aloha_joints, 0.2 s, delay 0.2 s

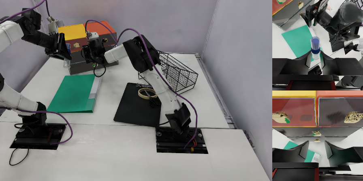R joints 50 134 100 17 24 6, 466 155 128, 87 42 -25, 43 -90 0, 63. L joints -1 66 68 -53 32 3, 267 222 234, 54 -52 -66, -37 -85 37, 29. Camera -437 -137 637, 76 3 -65, 4 -100 0
[-0.011, 1.148, 1.181, -0.917, 0.551, 0.048, 0.32, 0.875, 2.331, 1.749, 0.297, 0.417, 0.112, 0.70]

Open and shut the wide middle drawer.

[0.000, 1.150, 1.196, -0.926, 0.574, 0.075, 0.00, 0.875, 2.331, 1.749, 0.297, 0.417, 0.113, 0.69]
